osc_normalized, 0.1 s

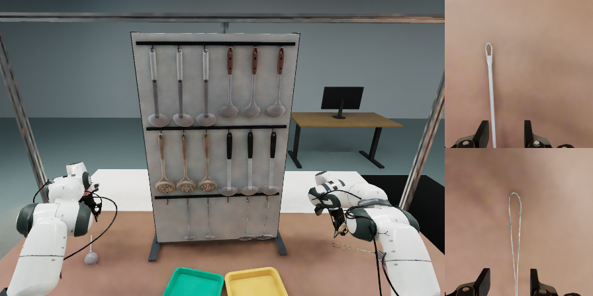R 691 -651 117, -25 -39 -89, 84 -54 0, 42. L 713 738 149, -4 -8 -100, 41 -91 6, 37. Camera -394 -2 1057, 92 1 -38, 2 -100 0

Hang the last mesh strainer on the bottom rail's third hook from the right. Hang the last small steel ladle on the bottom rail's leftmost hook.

[0.000, 0.000, 0.000, 0.000, 0.000, 0.000, 0.04, -0.002, 0.003, -0.025, 0.000, 0.000, 0.000, 0.15]
